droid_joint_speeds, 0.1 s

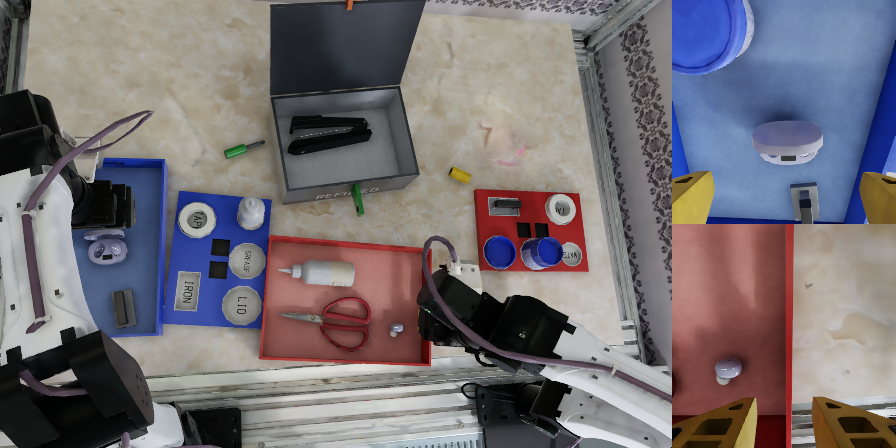R joints 53 82 55 -60 4 59, 153 -117 85, 9 0 -100, -11 -99 -1, 27. L joints 21 106 88 -71 0 17, 329 416 111, 0 1 -100, 3 -100 -1, 72. Camera 153 202 860, 20 -19 -96, -5 -98 19

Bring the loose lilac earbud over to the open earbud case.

[-0.05, -0.04, -0.27, 0.25, -0.01, -0.05, 0.72, 0.00, 0.00, 0.00, 0.00, 0.00, 0.00, 0.23]
